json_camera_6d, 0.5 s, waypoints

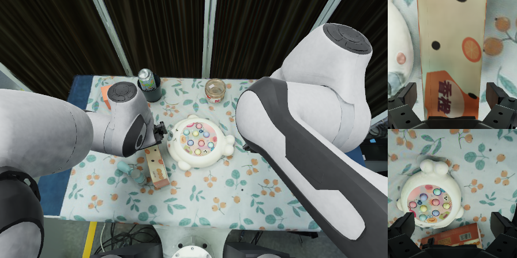R 136 6 592, -21 39 90, -1 92 -40, 85. L -163 42 828, 2 40 92, -95 30 -12, 78. Camera 824, -1 -41 -91
{"right": {"position": [0.136, 0.006, 0.592], "rotation": [0.978, 0.088, 0.189, -0.005, 0.916, -0.402], "gripper": 0.085}, "left": {"position": [-0.163, 0.042, 0.828], "rotation": [0.322, 0.866, -0.383, -0.947, 0.301, -0.115], "gripper": 0.078}}

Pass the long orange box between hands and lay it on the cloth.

{"right": {"position": [0.136, 0.006, 0.592], "rotation": [0.978, 0.089, 0.188, -0.005, 0.916, -0.402], "gripper": 0.085}, "left": {"position": [-0.163, 0.042, 0.828], "rotation": [0.322, 0.866, -0.383, -0.947, 0.301, -0.114], "gripper": 0.038}}
